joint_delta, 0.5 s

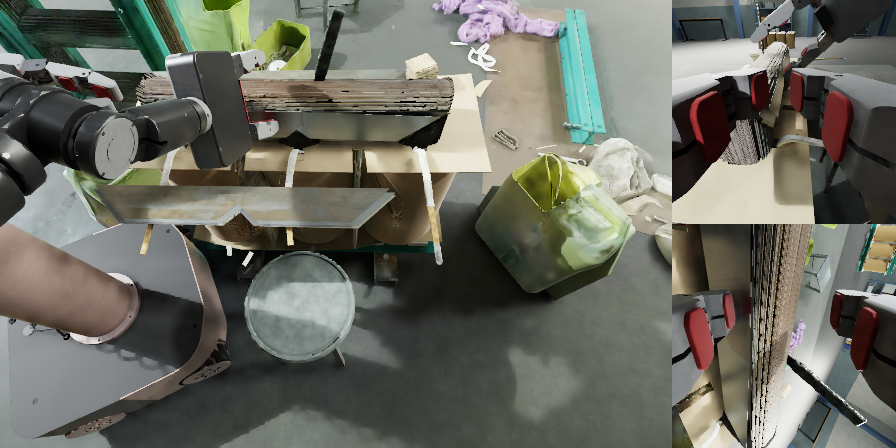R joints -62 107 -143 46 25 -23 65, 583 63 687, 44 67 -60, 19 58 79, 106. L joints -31 -98 132 -94 -9 -35 48, 330 135 719, 92 -35 -19, -37 -93 -6, 28. Camera 502 -482 1174, 16 42 -89, 90 -42 -3

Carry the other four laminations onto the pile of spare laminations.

R500500500500500500500499 L500500500500500500500504
